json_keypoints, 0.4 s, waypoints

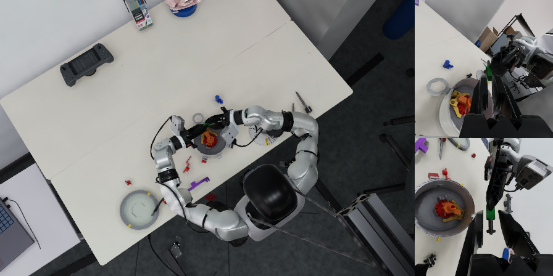R 326 -5 187, 43 76 -49, 64 13 75, 24. L 331 17 181, -3 -99 -14, -75 -7 66, 7. Camera 76 163 1440, 17 -10 -98, -56 -83 -1
{"right": {"points": [275.2, -96.2, 245.9, 312.4, -8.1, 170.2, 340.5, -2.4, 203.1]}, "left": {"points": [334.9, 136.0, 198.2, 320.8, 16.3, 190.0, 340.9, 18.2, 172.4]}}

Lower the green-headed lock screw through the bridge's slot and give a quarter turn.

{"right": {"points": [248.2, -136.9, 263.3, 288.8, -52.7, 185.0, 315.8, -46.2, 217.8]}, "left": {"points": [335.0, 136.1, 198.2, 323.5, 16.7, 187.7, 338.5, 18.1, 174.5]}}
